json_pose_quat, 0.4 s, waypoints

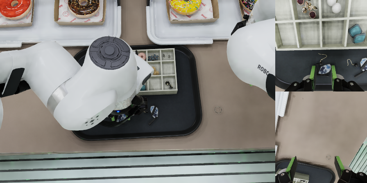R 352 -260 112, 0 0 -100, -94 -34 0, 83. L 265 46 16, 0 0 -100, 3 -100 0, 31. Camera -3 3 866, 37 0 -93, -2 -100 -1
{"right": {"position": [0.352, -0.260, 0.112], "rotation": [0.002, 0.820, -0.573, 0.001], "gripper": 0.083}, "left": {"position": [0.265, 0.046, 0.016], "rotation": [0.001, 1.000, 0.016, -0.002], "gripper": 0.031}}

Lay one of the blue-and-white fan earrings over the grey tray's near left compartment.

{"left": {"position": [0.270, 0.048, 0.041], "rotation": [0.001, 0.999, 0.036, -0.002], "gripper": 0.000}}
